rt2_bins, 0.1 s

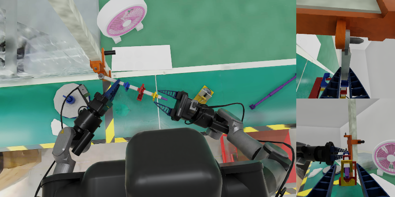R 295 -53 179, 41 88 25, 91 -42 -2, 44. L 365 102 182, 77 -63 -1, 6 6 100, 14. Camera 129 3 1147, 17 -1 -99, -8 -100 0

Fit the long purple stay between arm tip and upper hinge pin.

0 124 119 126 128 128 128 143 128 128 128 128 128 128 255
